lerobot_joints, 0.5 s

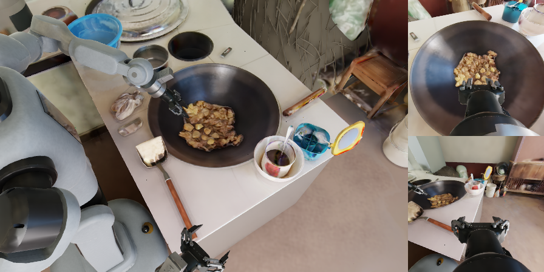R joints -120 74 72 134 20 -32 -38, 302 -347 115, 79 21 -57, 25 -97 0, 102. L joints 28 -31 36 -108 -89 41 -32, 502 176 6, 49 -23 -84, -41 -91 1, 52. Camera 168 -494 936, 29 47 -83, 85 -53 0
{"right_j1.pos": -120.0, "right_j2.pos": 73.6, "right_j3.pos": 71.6, "right_j4.pos": 134.3, "right_j5.pos": 19.6, "right_j6.pos": -31.9, "right_j7.pos": -37.9, "right_grip.pos": 100, "left_j1.pos": 27.5, "left_j2.pos": -30.8, "left_j3.pos": 36.1, "left_j4.pos": -107.8, "left_j5.pos": -89.1, "left_j6.pos": 40.7, "left_j7.pos": -32.2, "left_grip.pos": 51}

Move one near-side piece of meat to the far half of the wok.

{"right_j1.pos": -120.0, "right_j2.pos": 73.6, "right_j3.pos": 71.6, "right_j4.pos": 134.3, "right_j5.pos": 19.6, "right_j6.pos": -31.9, "right_j7.pos": -37.9, "right_grip.pos": 100, "left_j1.pos": 20.4, "left_j2.pos": -40.3, "left_j3.pos": 46.0, "left_j4.pos": -92.6, "left_j5.pos": -88.4, "left_j6.pos": 40.6, "left_j7.pos": -28.5, "left_grip.pos": 50}
